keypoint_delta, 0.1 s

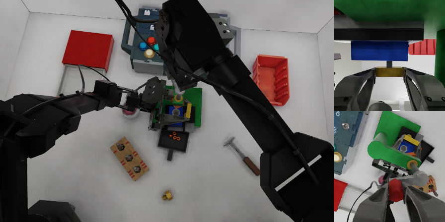R 21 503 249, 0 100 0, 34 0 -94, 18. L 68 685 209, 96 26 -13, 13 1 99, 46. Camera 774, 1 96 29, 100 -1 0

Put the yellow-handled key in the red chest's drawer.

R502501501505500484493500517 L496489500500471452511472543
